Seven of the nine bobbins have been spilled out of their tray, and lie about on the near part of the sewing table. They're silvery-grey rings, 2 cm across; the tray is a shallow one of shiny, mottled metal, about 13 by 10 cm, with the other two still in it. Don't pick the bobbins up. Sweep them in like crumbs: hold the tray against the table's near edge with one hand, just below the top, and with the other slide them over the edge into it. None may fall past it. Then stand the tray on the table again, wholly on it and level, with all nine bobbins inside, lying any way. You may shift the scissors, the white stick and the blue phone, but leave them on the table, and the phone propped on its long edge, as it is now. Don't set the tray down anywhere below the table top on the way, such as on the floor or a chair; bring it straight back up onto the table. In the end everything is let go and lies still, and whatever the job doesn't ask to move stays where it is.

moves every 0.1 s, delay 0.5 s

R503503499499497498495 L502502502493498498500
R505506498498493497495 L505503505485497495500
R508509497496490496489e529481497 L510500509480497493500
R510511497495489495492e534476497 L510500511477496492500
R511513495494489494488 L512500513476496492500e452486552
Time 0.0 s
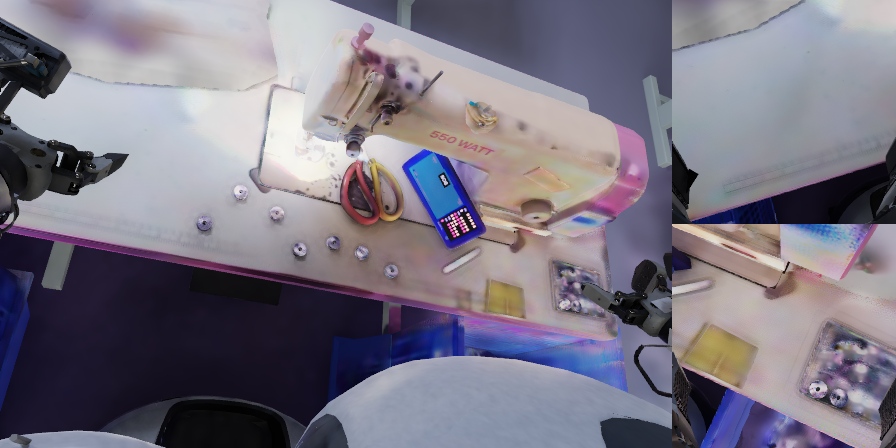C561 R676645306476562575595498532121e653626195 L481639325527557578594501467121e478626206

R510512496495489494491 L511500513476495492500e430463546
R510511497496488495487e536464499 L508503510475496494500
R511510498496488495491e547445496 L507505509474496494500
R512515492493488493488 L507504510474496493500e459446551
R511516492493488493492 L505503510474495493500e471447551
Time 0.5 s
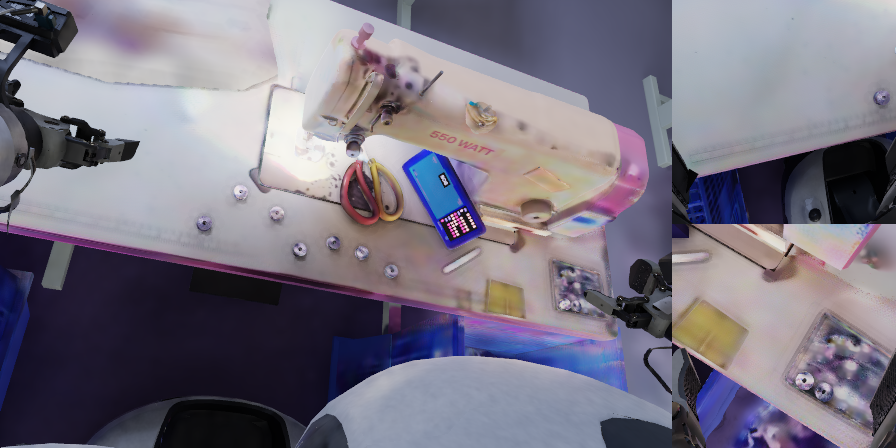C561 R679648304469567568589495546109e662620195 L484642327528578556596481478121e469626221

R511515493493488493488e532445515 L504503510473494494500
R511515492493488493491 L506502511474494493500
R511514493493488493487 L507503511475492493500
R511512494494488494491e516463527 L506504511475489495500
R511512495495488494488 L508506510478485498500
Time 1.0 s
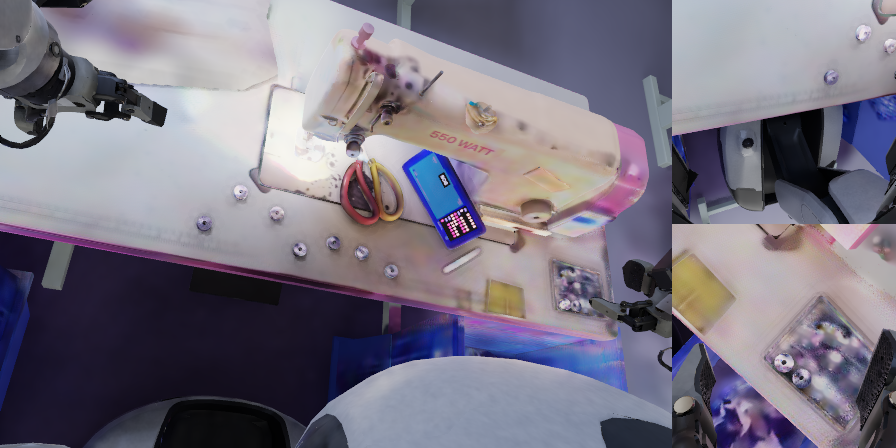C561 R684652303462573557577491563091e678601196 L491644331538591518592461501121e444604246

R511514494494488494492 L511507509480481500500
R510513495494488494488 L514510505485478502500
R510513495494488494491 L514512503489476505500
R509514494495488494487 L515512499491476507500
R509514494494488494491 L515512498493476508500e491442509
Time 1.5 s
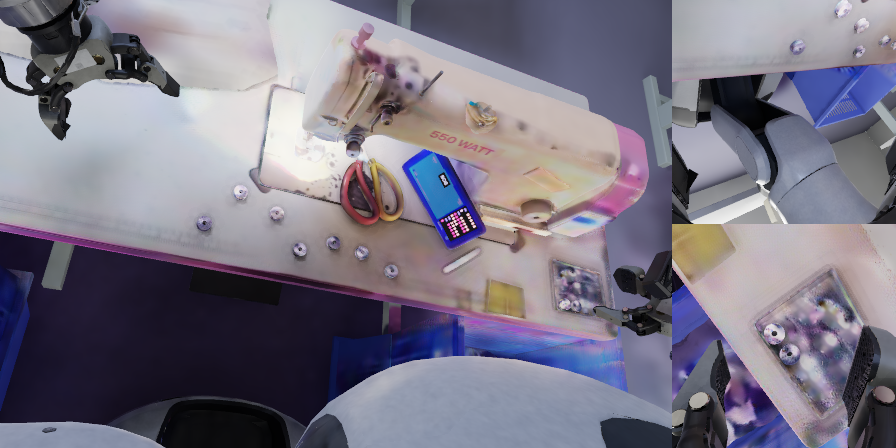C561 R689658301460581542561490578073e690580205 L495647334548586483585459535121e443586268

R509512495494489495488 L509513496494473514493e493431511
R510510497494489495492 L507516494493466518493e497436510
R511509497494489495488 L507517490494462522479e498449506
R512505502496488494491 L506518485495459526483e502458506
R510508500496488494487 L507517480496457530469e506465510
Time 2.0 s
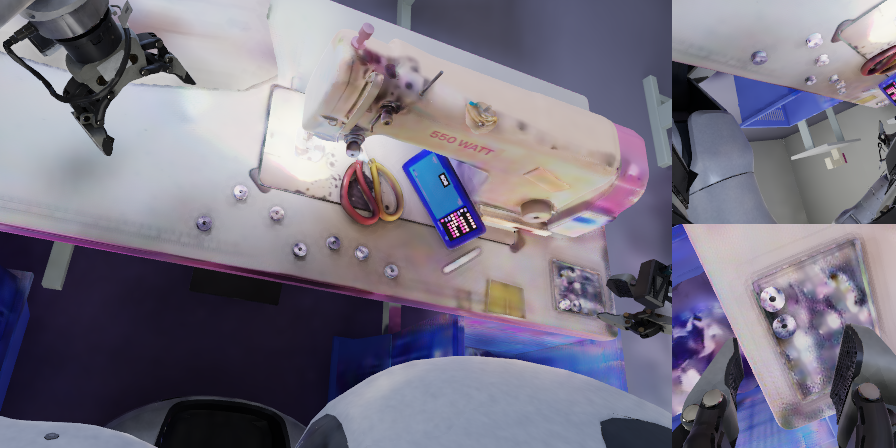C561 R695664298462588527542490590055e693572217 L503651337551585484566474571121e445583273

R510511497495488494491e495489529 L508517474496456533477e514471518
R508510497496490495491e495488527 L506516468495459533473e519477522
R509505499497492495494 L503514463494463533484e523482525
R505502500498496498500 L497511462492474526491e519488520
R502501499 L495506467493485517500e512492512
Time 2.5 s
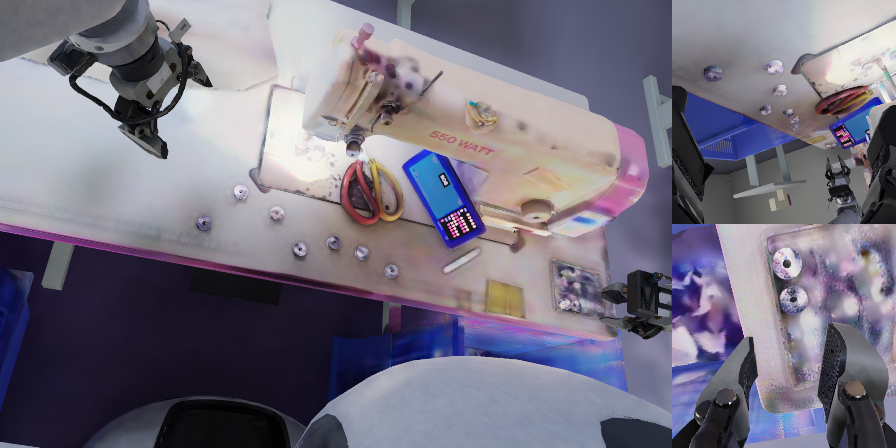C561 R700670296466594511520496598036e692570229 L512654342541591504541478589092e446567278

R501501499 L500502484497497506500
hold
hold
hold
hold
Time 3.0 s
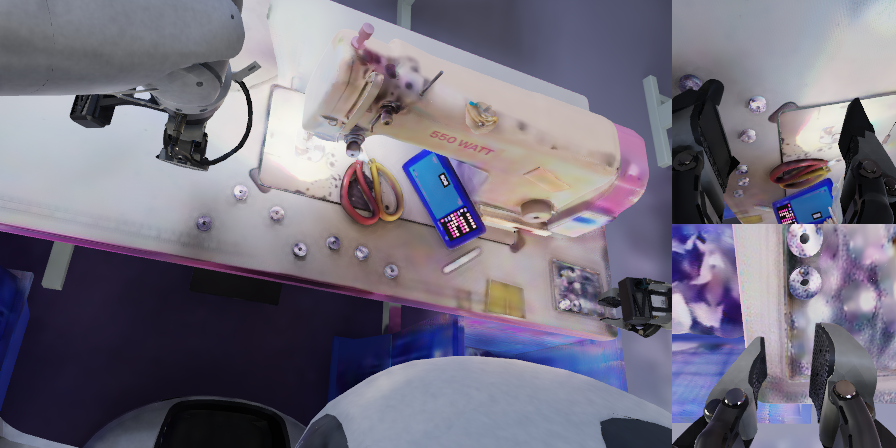C561 R703672295470595503509500600027e691567238 L514658336509599513509486599066e450562283

hold
hold
R500503500
R499505500
R499504499
R499504500
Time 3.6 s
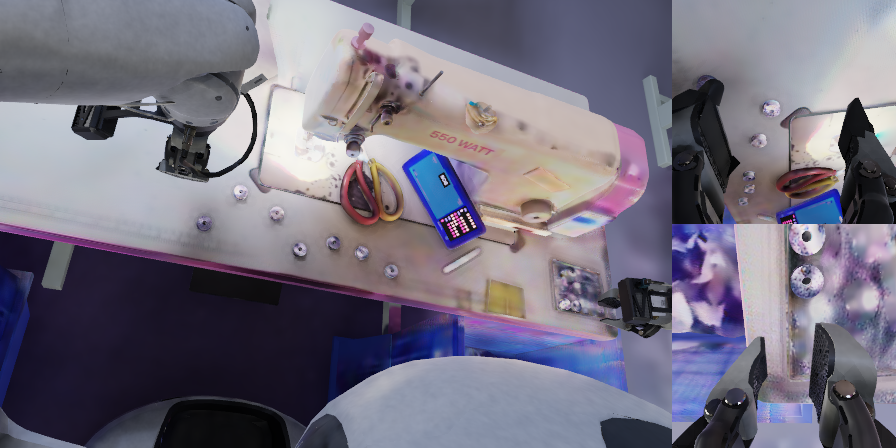C561 R703673295470595503509500600027e691567238 L514658333505599512508488599066e451561284

R499505501500499500500e497496509
R500504501e497494510
R501504500
R500504501
R500506500
R501506500
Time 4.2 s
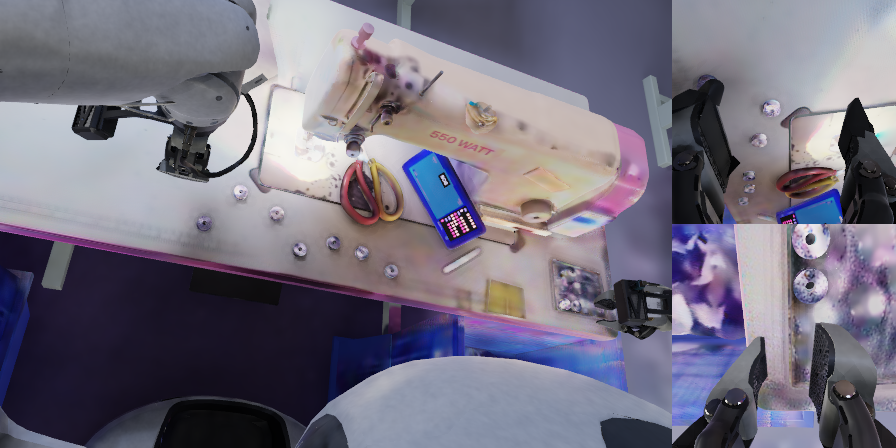C561 R703675295470595503509500600027e691568239 L514658333505599512508488599066e451561284

R500505501e497496509
R500504501e496495510
R501504500
R500500500
R500500500
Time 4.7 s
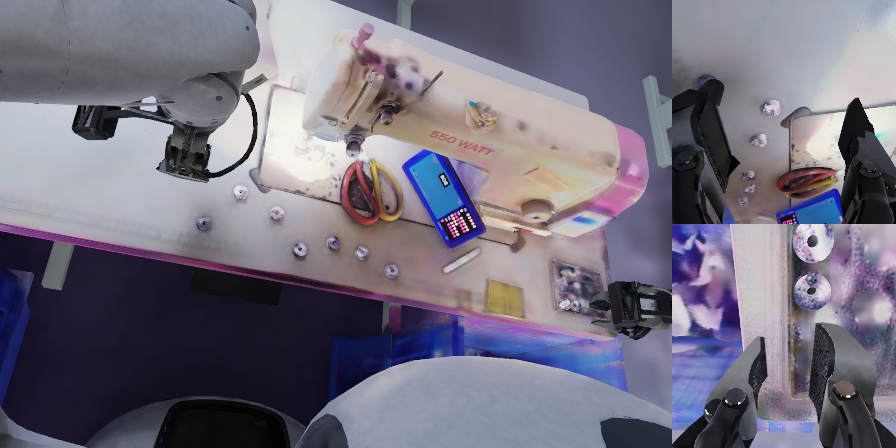C561 R703677294470595502509501600027e690567243 L514658333505599512508488599066e451561284

hold
hold
hold
R500500500500500501486
R500501500500500501486
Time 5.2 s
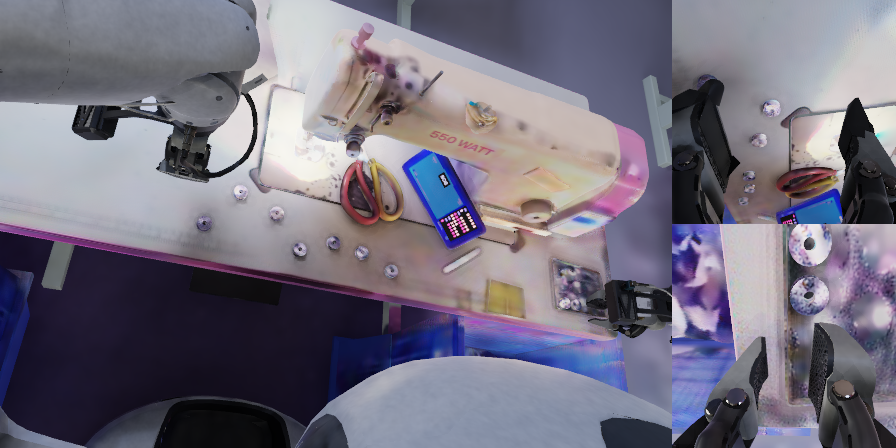C561 R702678295470595503509500600026e689566246 L514658333505599512508488599066e451561284

R500501500501500500486
R500500500500500500493
R500500499500500500490e498497504
R500500500500500500495
hold
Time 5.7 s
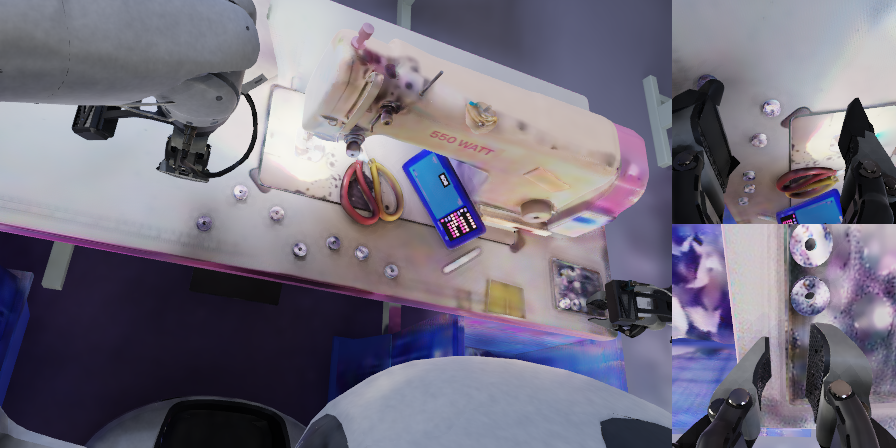C561 R703678295469595502509500600014e688566246 L514658333505599512508488599066e451561284

hold
hold
hold
R500498500
R500495500
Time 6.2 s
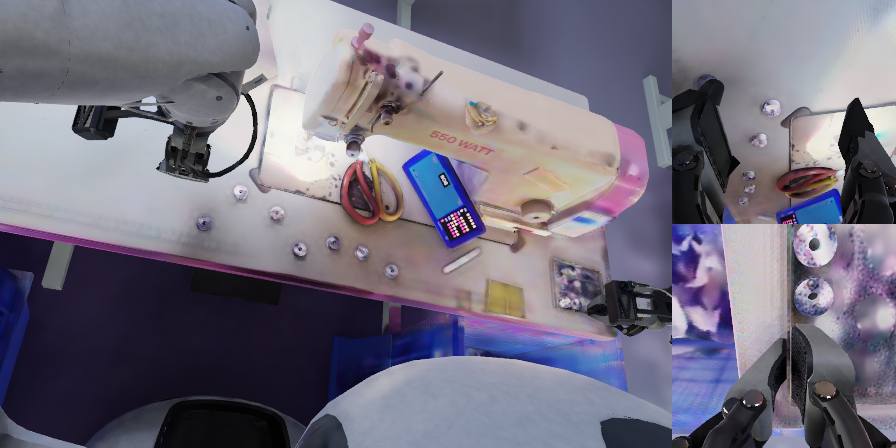C561 R703679295470595502508500600002e688566247 L514658333505599512508488599066e451561284

R500492501
R500489501
R500487501
R500492502e499491501
R500497502e498494504
hold
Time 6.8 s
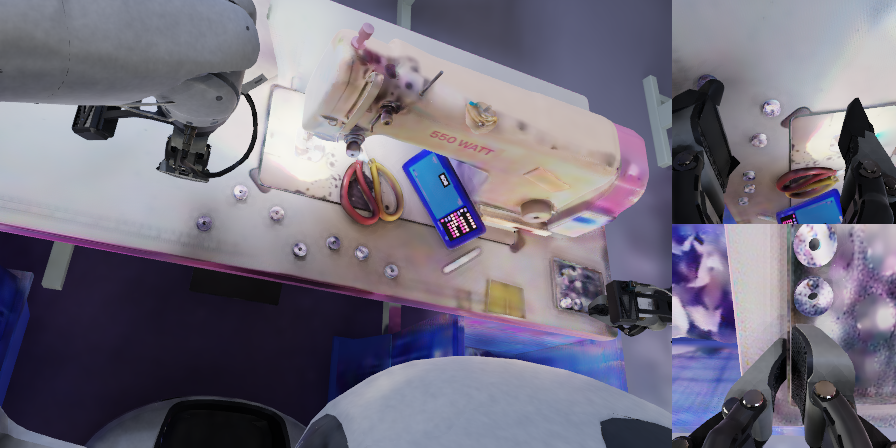C561 R702677295470595502508501600002e688565247 L514658333505599512508488599066e451561284

hold
hold
hold
R491497498 L505500498
R482494495 L511501496
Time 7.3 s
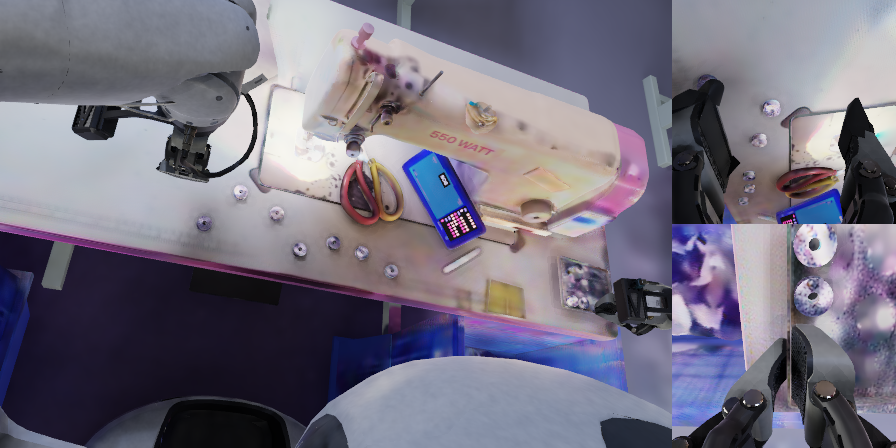C561 R703674295470595502509500600002e689562245 L514658333505599512508488599066e452561284

R466489490 L522504492499500499495
R455485487 L529505489499500499495
R445483487503500502499e506487463 L536506486499501500492
R441482489503500502499e500478477 L540507484498501500494
R444483485 L543508483498501500492
R444486485502499500499 L542508485499501500495e525520515
R444493482502498500499e494475502 L543508486499501500493e526524514
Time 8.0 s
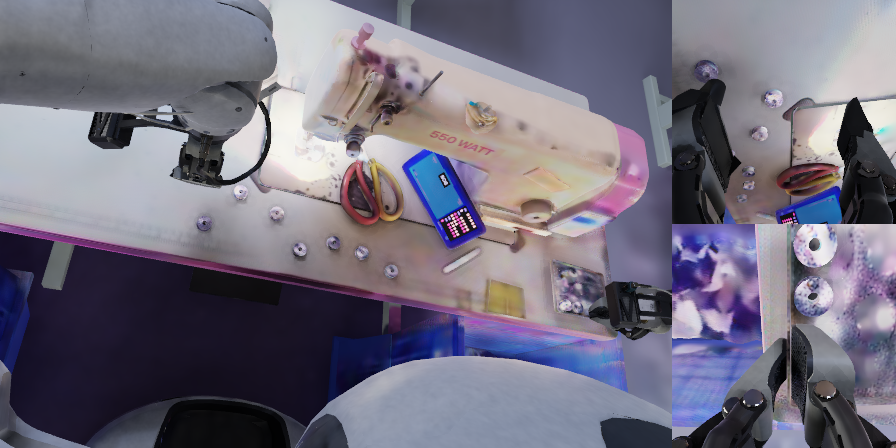C561 R694672291472596500509502600002e690559238 L520659332506599512507488599063e455562287

R444497480502497500499e495483504 L544508487498500499495
R444502479 L545507490499500499493
R443505479501498501499 L544507492499500499495
R441508481503498501499 L544507493499501500494e535523508
R440509480502498501499 L544507495e536525506
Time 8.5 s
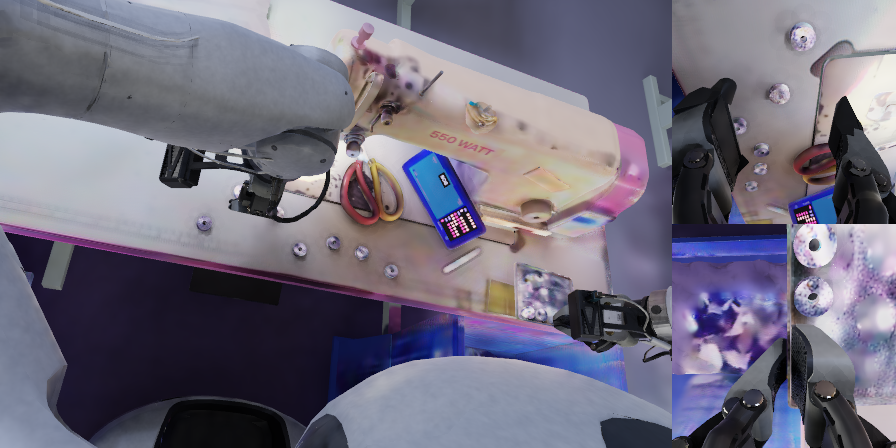C561 R665666285470595504510498600002e691551228 L539662324505599510508490599052e467567295

R438509480502498502499 L547507497499500499494
R438509481502498503499 L545507500
R438509480502499504499e482624439 L545506501499500499495
R438513476501497501499e468640432 L545507500
R435520478e457657421 L544507500498500500495e543518494
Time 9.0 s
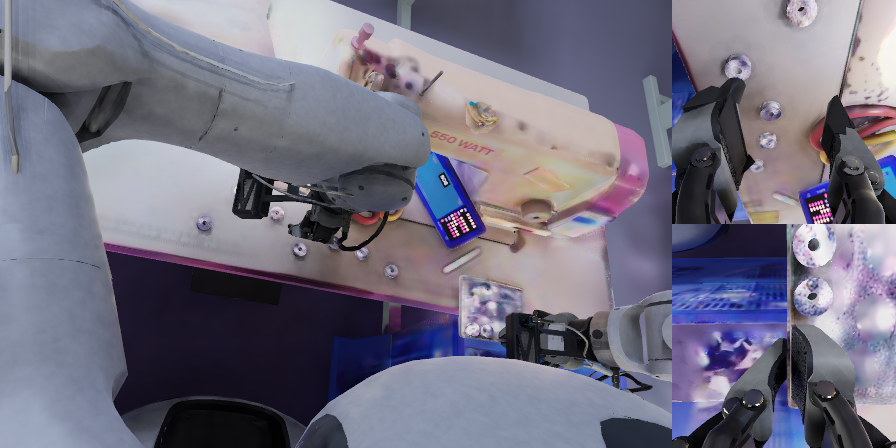C561 R639668277473596508506494600002e691553228 L561666318505600508508492599043e484575300

R429525478e445668415 L544507499e544519490
R430529480499498503499e437676402 L540506501499499499495
R444528482497495502499e436677371 L534505501
R469522494498496500499e446671337 L524504502
R480517499e458671311 L517503501
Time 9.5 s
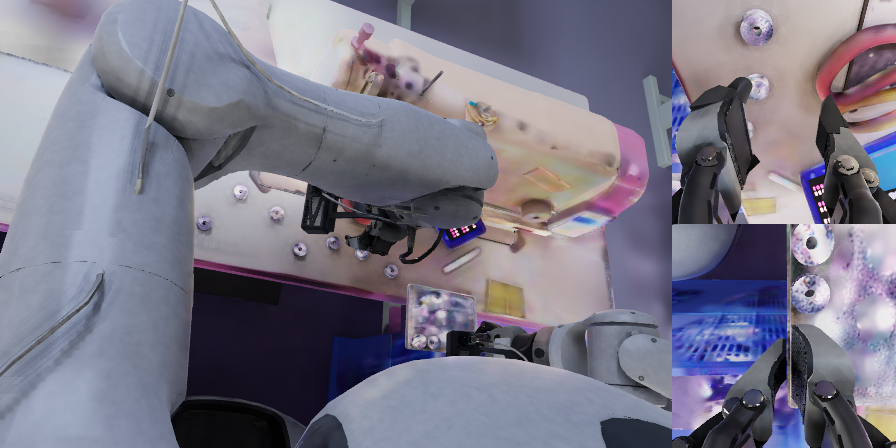C561 R618671273472595512504489599002e691569233 L583669318505600507509493599036e505582300

R490510499e471669292 L508501502
R497504499e481668280 L503501502
Re487668273
Re488668272
Re488668272
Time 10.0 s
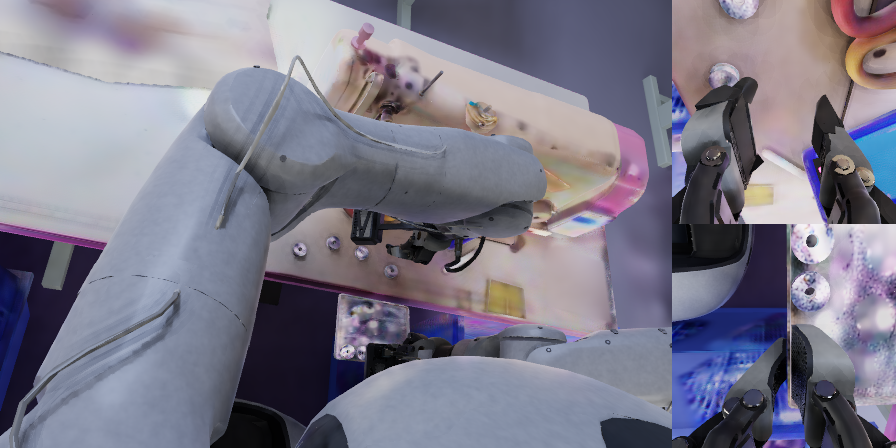C561 R594683270470595511504489599002e678577264 L600671317505600505508495600031e521586296

Re488668272
Re488668272
Re488668272
Re488668273
R500500501 L500502500
R500500503 L499504501
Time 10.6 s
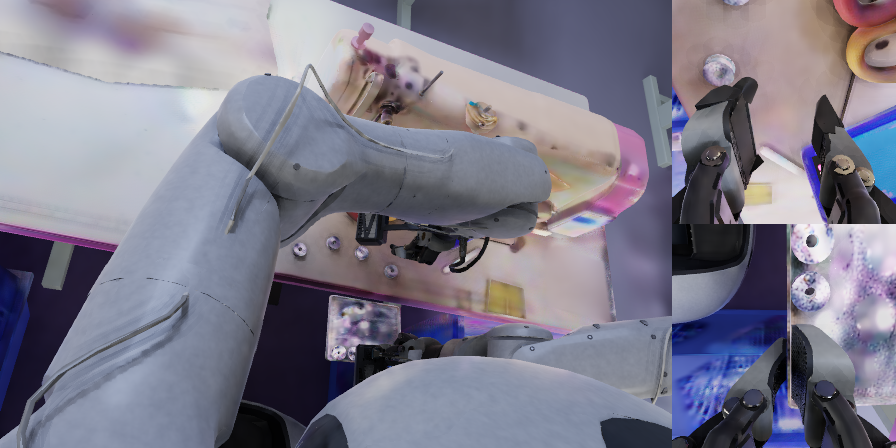C561 R593684270470595511503490599002e675577268 L601671317506600505508495600031e523587295

R499500504e489490513 L499506501
R499500504e486486516 L499505501
R501500504 L498504500
R501500503 L497505500
R500500503e488489512 L497507500
R500500503e484486515 L496506501
R501499504 L496505501
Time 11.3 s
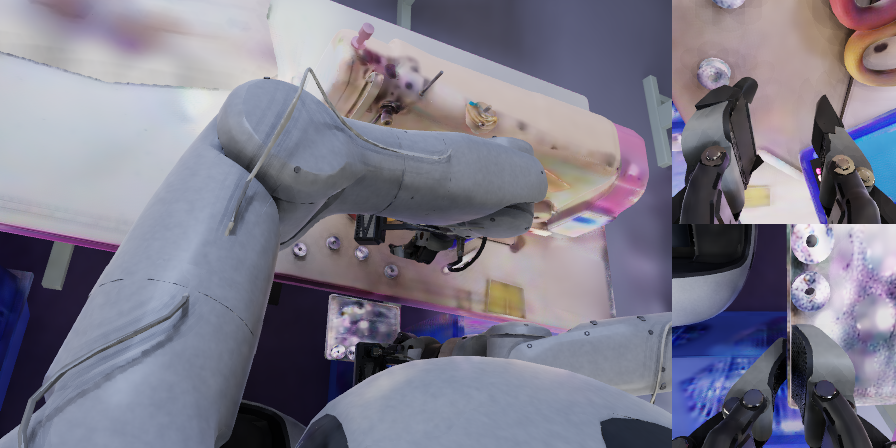C561 R592684270470595511504490599002e673575271 L601673317506600505508495600031e523588295

R501499504 L497506501e499507497
R501500503e489490509 L496507501e499508497
R501500502e486489511 L497505500
R501500504 L497504501
R501500505 L498505502
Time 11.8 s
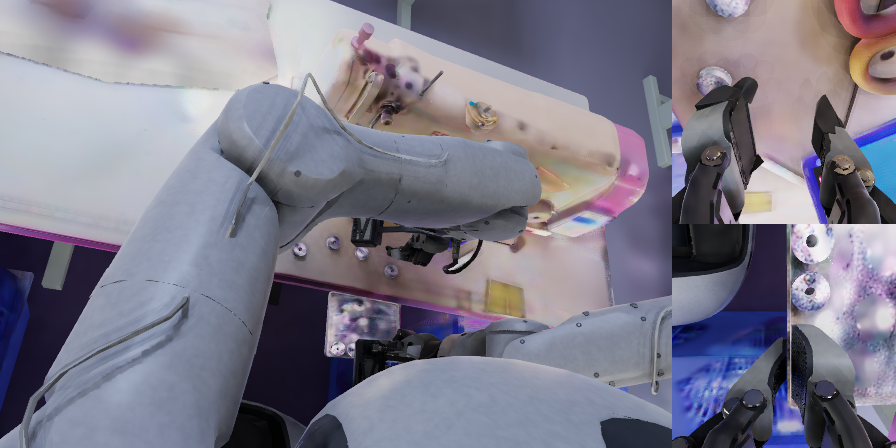C561 R592685271470595511503490599002e668571275 L601675317506600505508495600031e523588294

R501500505 L498504501
R500499505e488491508 L498502500
R500499506e486489509
R501499508
R500500500500500500499 L500500500
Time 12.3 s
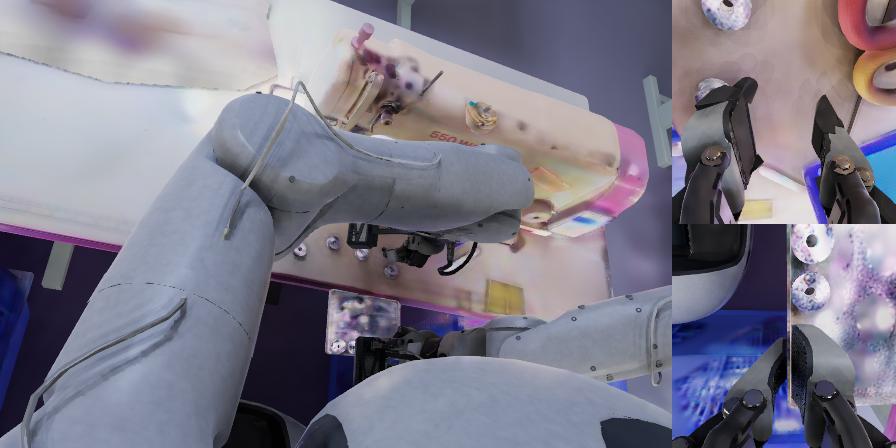C561 R593685272470595510503490599002e664567279 L601677317506600505508495600031e523591294

hold
hold
hold
hold
R500500500
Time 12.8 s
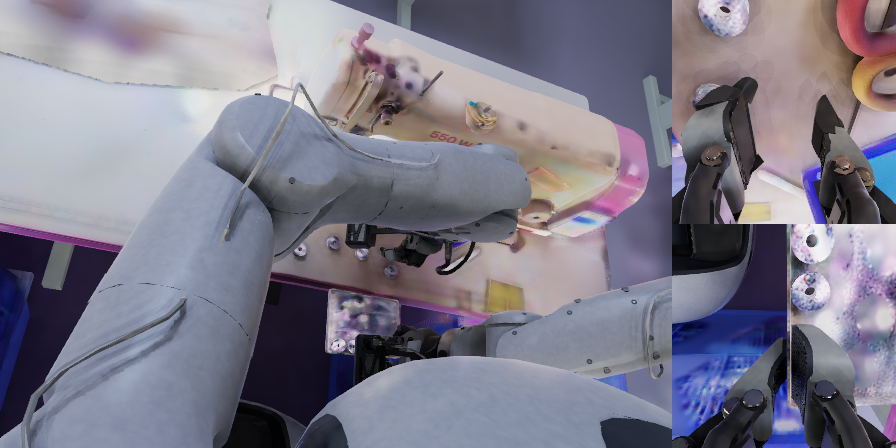C561 R593685272470595509503491600002e661565281 L600678317506600505508495600031e523591293

hold
Re495497503
Re495497503
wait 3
L500502500
L499504500
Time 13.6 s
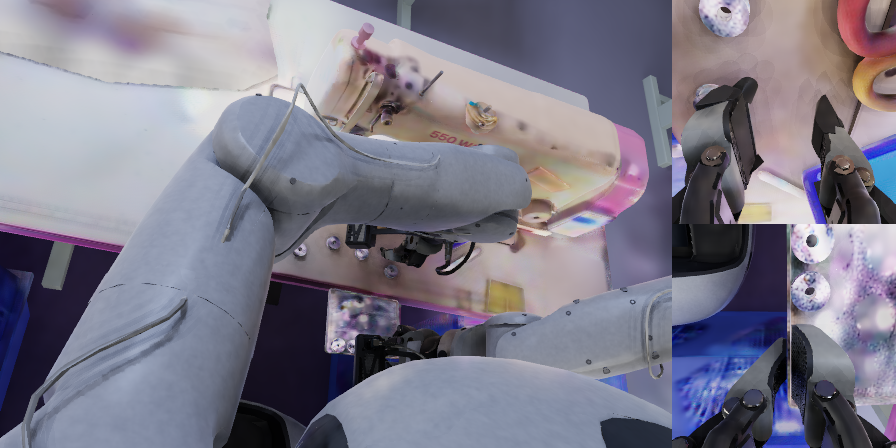C561 R593685272470595510503491600002e661564281 L600678317506600505508495600031e523591293

L499504500
L500505499
L500505500
L500505499
L500505499
L500506499
L500500500
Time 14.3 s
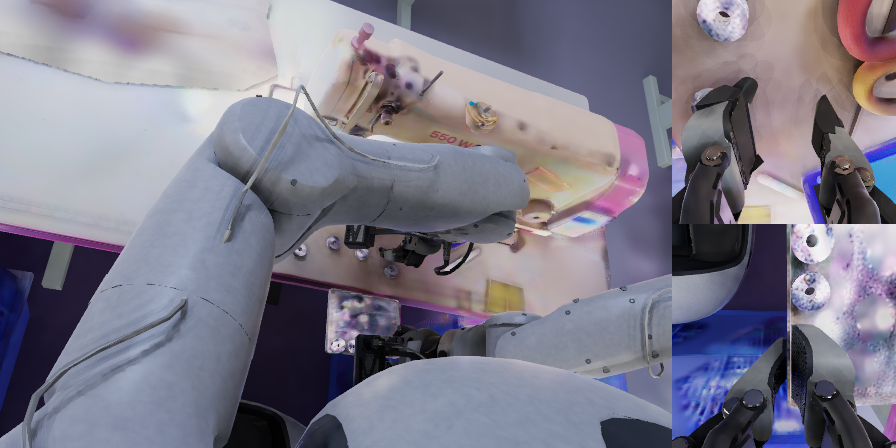C561 R593685272470595510503491600002e660564281 L600679318506600505508494600031e523591293

L500500500
L500499500
hold
L499499499
L499498497
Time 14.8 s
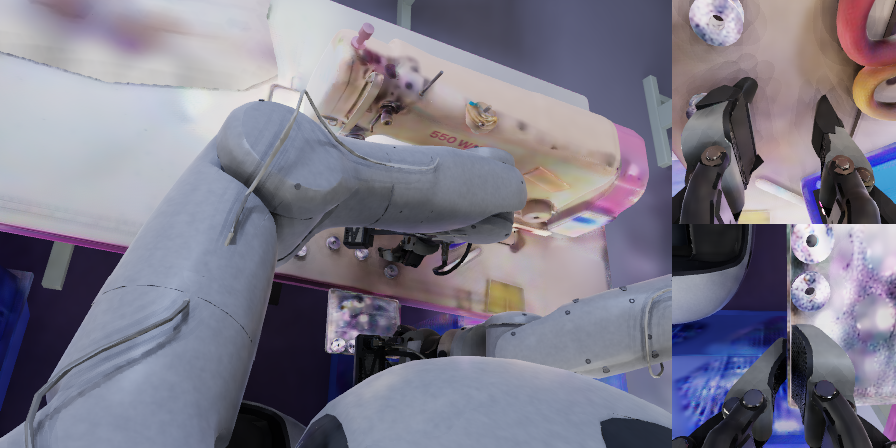C561 R593685272470595510503491600002e660564281 L600680318506600505508494599031e524592293

L500498495
L500499494
L500499494
L499500495
L499500495
L499500494
L499501493
L499501494
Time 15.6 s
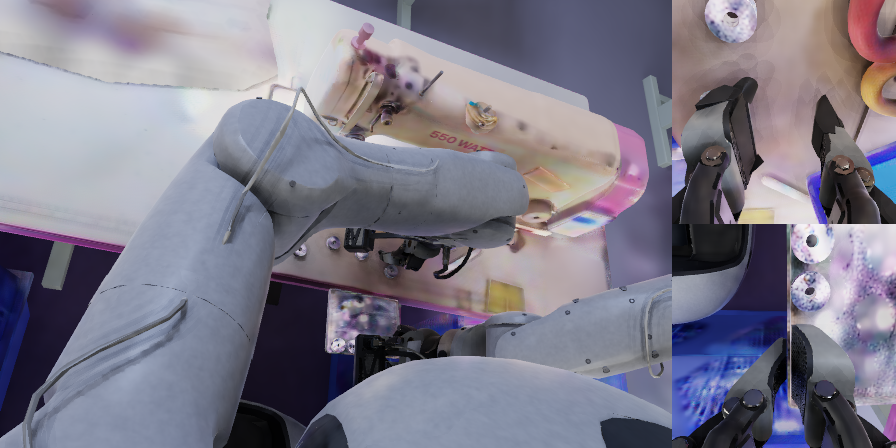C561 R593685272470595510503491600002e660564281 L600679316505600506508494599031e523592293

L499502493
L499501493
L498501492
L498501494
L499502497
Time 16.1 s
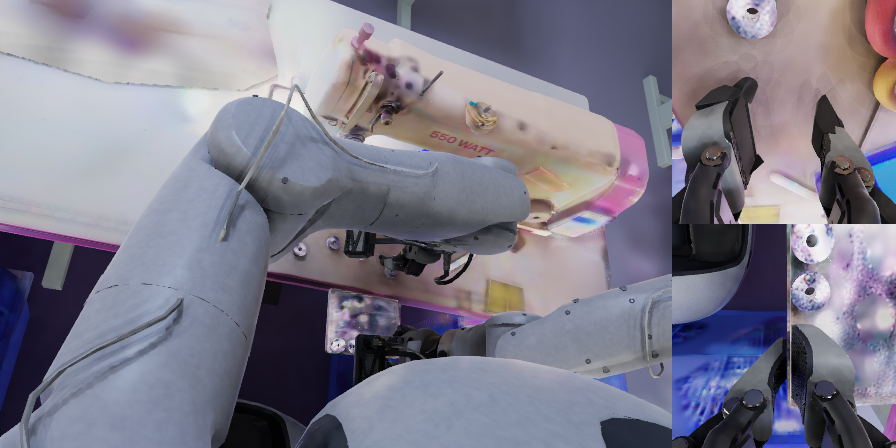C561 R593685272470595510503491600002e660564281 L600679314506600506508494599031e522592293

L499502499
L499502499
L499501498
hold
hold
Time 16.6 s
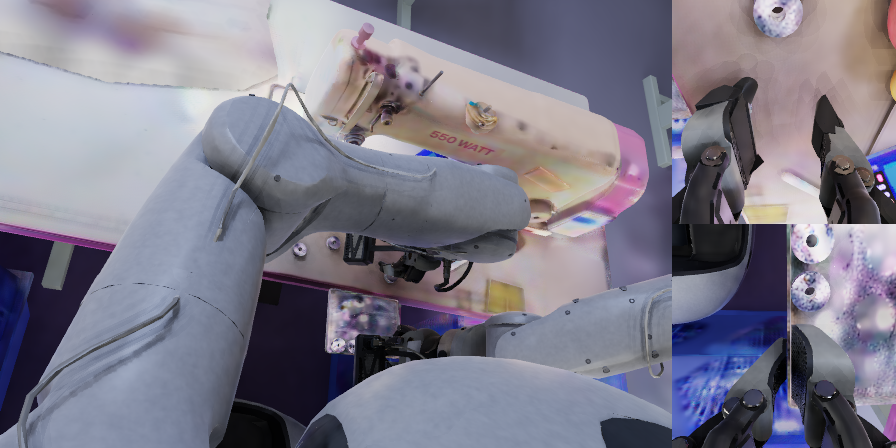C561 R593685272470595510503491600002e660564281 L600679312506600505508494599031e521592294

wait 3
L500500495
L499500489
L497500480
L496501475
L497501476500501501517
L497500479500501501517
L498500486500500500529
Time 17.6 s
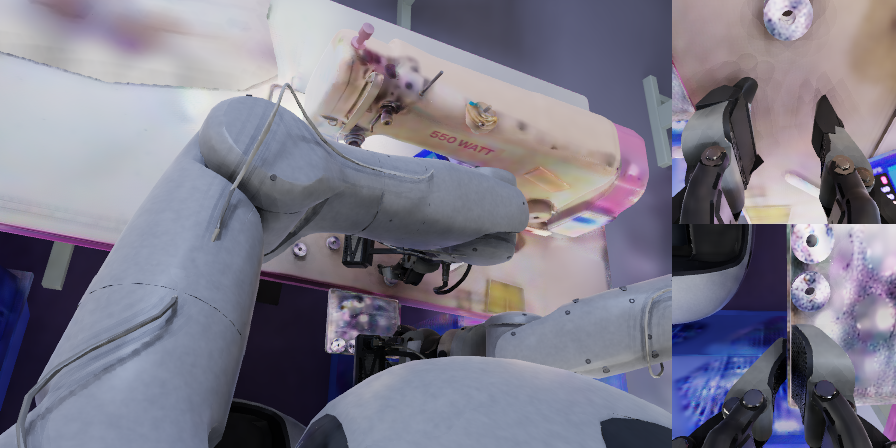C561 R593685272470595510503491600002e660564281 L600679310506600505508495600031e521592294

L499501490500500500520
L499496495500500500518e500493503
L500492498500501500509e500489505
L496485509500501500491
L492482516500500500488
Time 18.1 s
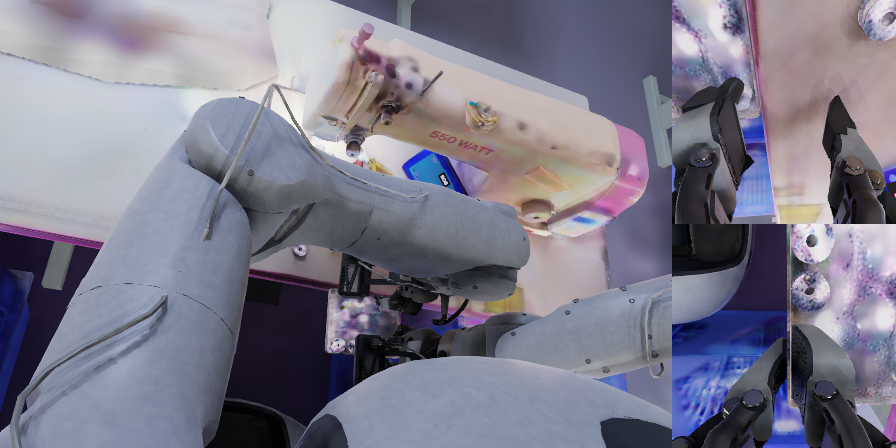C561 R593685272470595510503491600002e660564281 L598679299505600505508495600049e518594294

L487485530500499500470
L484489538500500500476
L482492542500499500468
L484494539500498500479
L489496529500498500481
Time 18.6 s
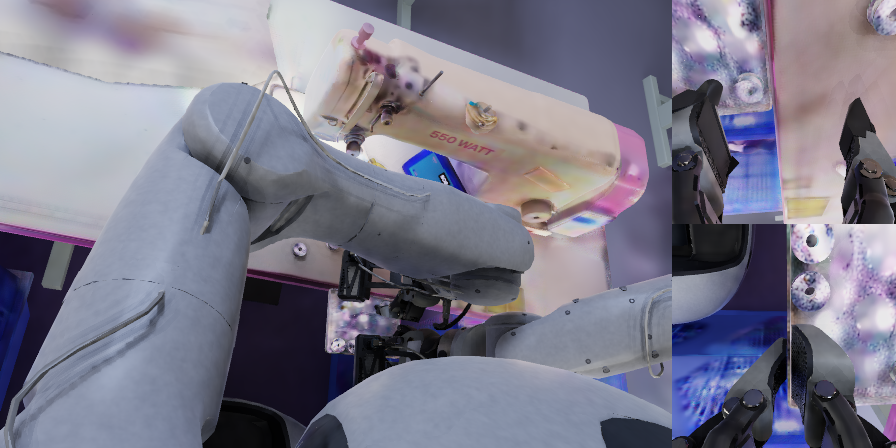C561 R593685272470595510503491600002e660564281 L597676299505600505509495599064e517591295

L493497520500499500490
L498497509500500499495
L499498503
L500498500
L501498501
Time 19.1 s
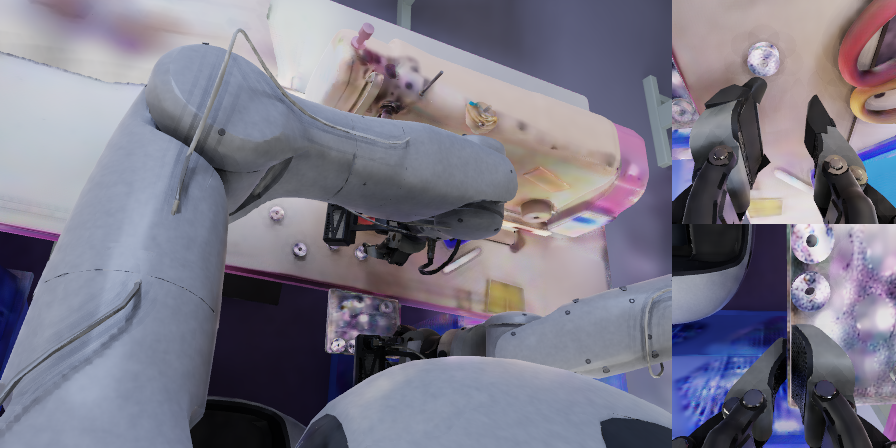C561 R593685272470595510503491600002e660564281 L589672318505600505508495600018e511587298

L501498501
L501498501
hold
hold
hold
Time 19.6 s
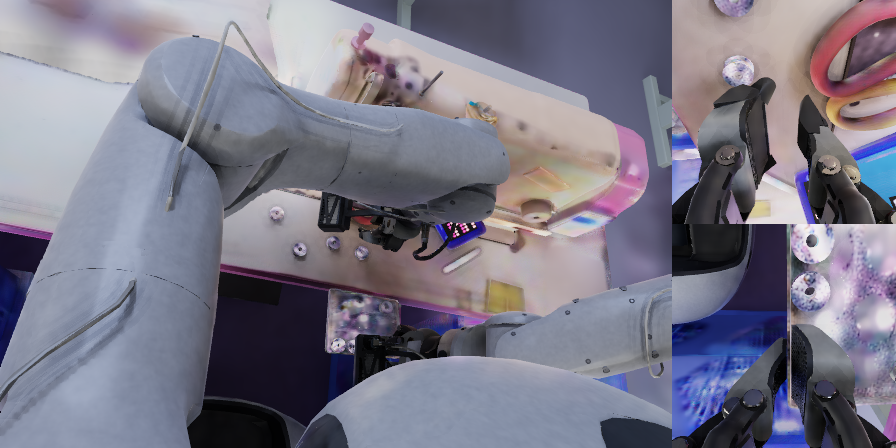C561 R593685272470595510503491600002e660564281 L588672320505600505509495600013e510586299

hold
L499507499
L498515499
L495520498
Re491494505 L495519498
Re489493506 L497514498
L498510498
L499505493501501501509
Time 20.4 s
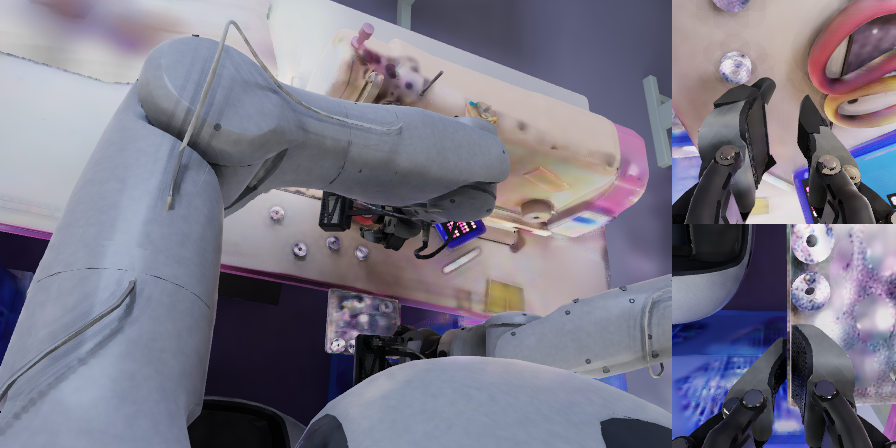C561 R593685272470595510503491600002e660564282 L588672320506600504508495600013e510586299

L499503489501501501509
L499502480500501500514
Re490494505 L496502475500500501510
Re489493505 L496502469500501501506
L497502467
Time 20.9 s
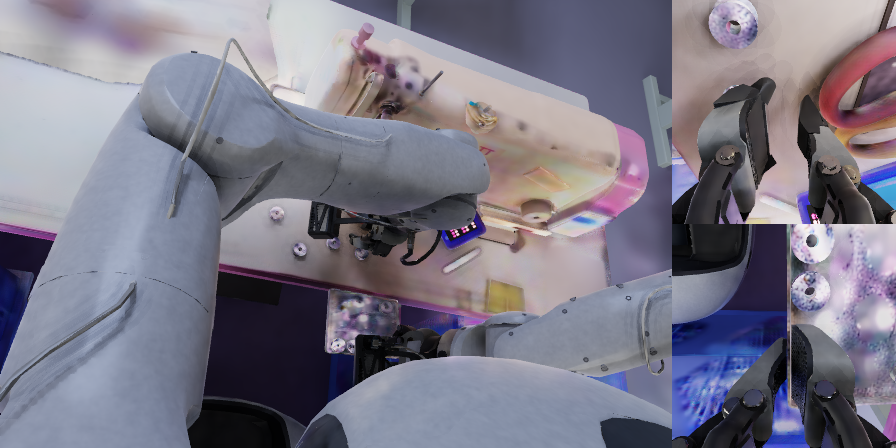C561 R593685272470595510503491600002e658562283 L587679319506600504508495600014e510589298

L497502472500501500519
L497502477500501500519
L497502484501501501530
Re491495504 L498502488501501501521
Re490494504 L499498494501501500518
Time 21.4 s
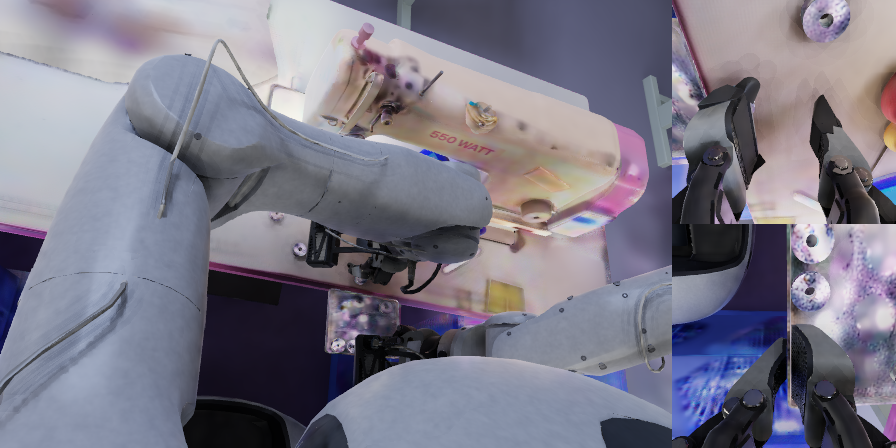C561 R593685272470595510503491600002e656561284 L586679308506600504507495600029e508590297

L500493496500501500509
R492499499501500499499 L495487508501500500490
R484499498 L493483517501500500487
R472498499 L487486531500500500469e489485506
R469499499 L484490540500500500476e488486505
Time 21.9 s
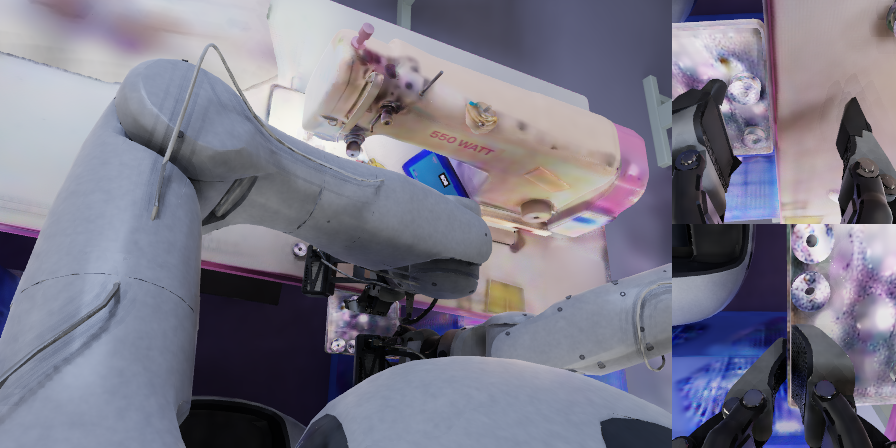C561 R593685272470595510503491600002e654561285 L585679298506600504508495600067e505591297

R467500500e470505511 L481494546501499501469
R467500500e468504510 L483496541501499500480
R472500501 L488498530500499500481
R479500501 L491499520500499500490
R489500500 L497499509500499500495
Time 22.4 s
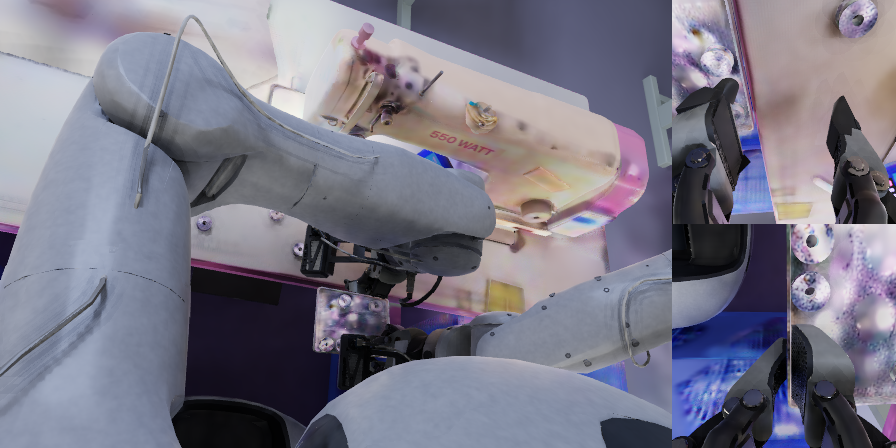C561 R586684273472595511503490599002e649562287 L582673306506600504509495599045e503587299

R495500500e490497502 L498499503
R498500499e491496502
hold
hold
hold
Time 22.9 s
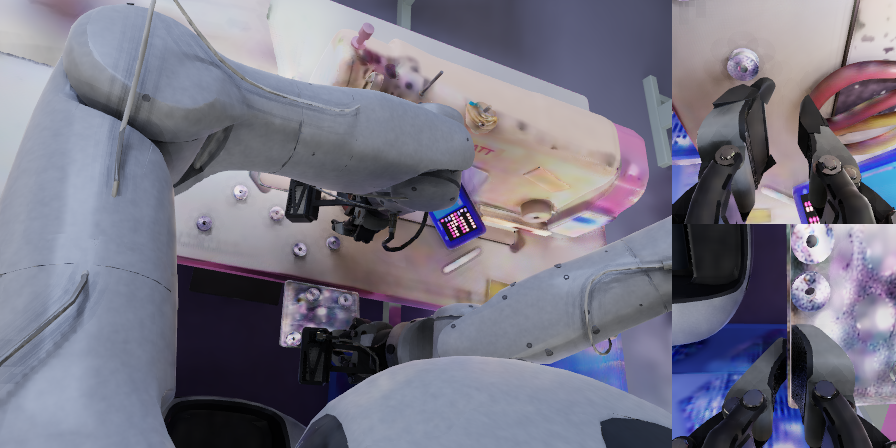C561 R574684274471595511503490599002e639564291 L576671322506600505508495600013e499584300

hold
hold
hold
hold
hold
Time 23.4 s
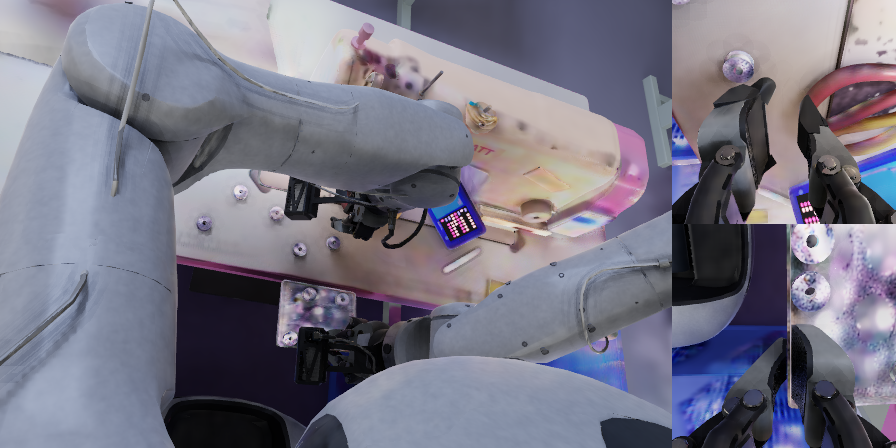C561 R573684274471595510503490599002e637564291 L576671322505600505508495600013e499584300

L498508501500501500500
L497515501500502500500
L494520501
L495519499
L497514498
L499511497
L499506494501501500509
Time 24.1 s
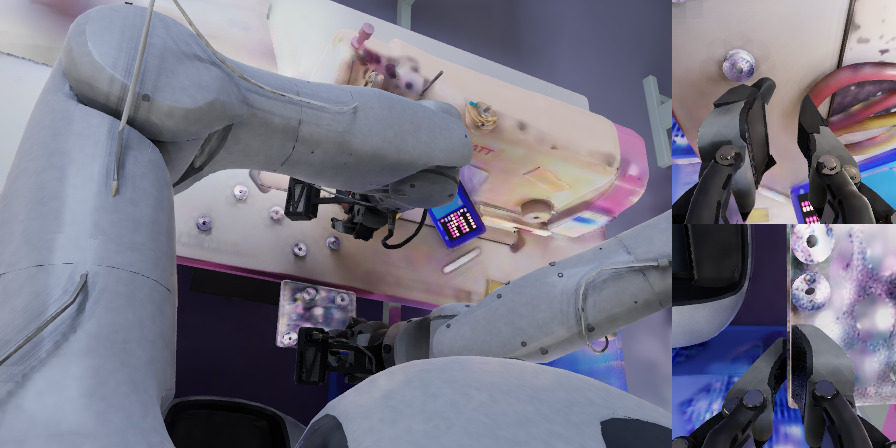C561 R573684274471595510503490599002e637563291 L576672322506600504509495600013e499584300

L499503490501501501509
L498502484500501501515
L498502481500501500510e493507497
L497502478500501500506e491508497
L498502476
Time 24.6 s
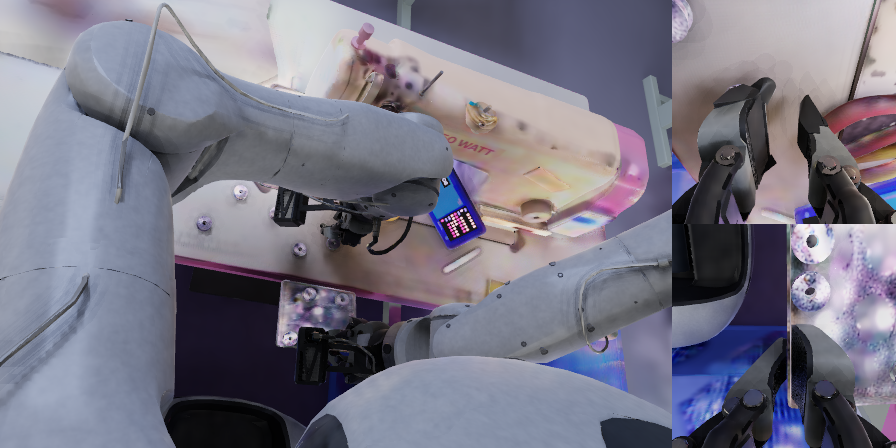C561 R573684274471595510503490599002e637563291 L575679321506600504509495599015e499587299

L498501476
L497502475
L497502477501501501519
L498502479500501500518
L498502485500501500530
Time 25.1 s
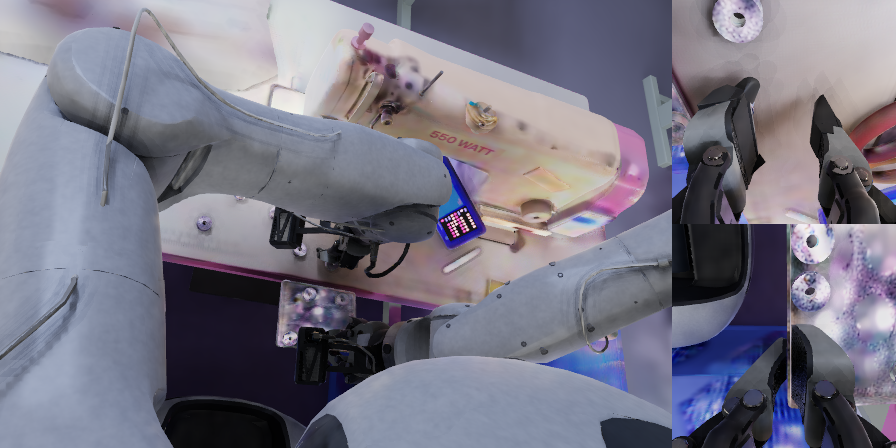C561 R573684274471595510503490599002e637563291 L574679311506600504509495599029e496589298

L498503489501501500521
L499498494501500500518e501492503
L498494497500500501509e501489505
L496487508500501501491
L494485514500501500488
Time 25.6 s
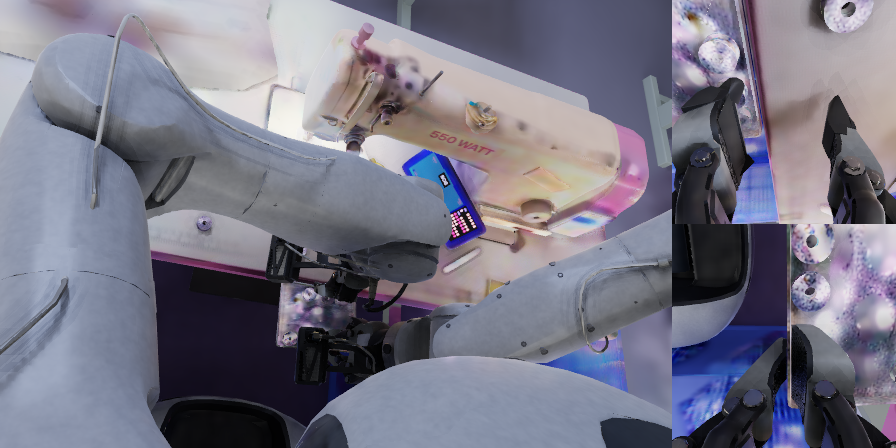C561 R573684274471595510503490599002e637563291 L573679301506600504509496599053e494590298

L487486528501498500477
L481489536501496500483
L479493539501495500480
L481496537500496500488
L487498527500497500489
